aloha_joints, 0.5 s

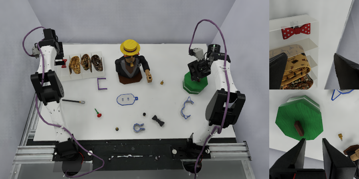R joints -12 100 88 -55 -15 -37, 384 -361 146, 42 17 -89, -46 89 -5, 37. L joints 13 134 126 -50 -13 -87, 567 442 110, 44 34 -83, 85 13 51, 85. Camera -170 17 962, 50 -3 -87, -2 -100 3
[0.225, 2.345, 2.199, -0.873, -0.229, -1.512, 0.93, -0.206, 1.738, 1.535, -0.959, -0.264, -0.637, 0.40]

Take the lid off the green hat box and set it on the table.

[0.225, 2.345, 2.199, -0.873, -0.229, -1.512, 0.94, -0.264, 1.957, 1.809, -1.183, -0.300, -0.881, 0.39]
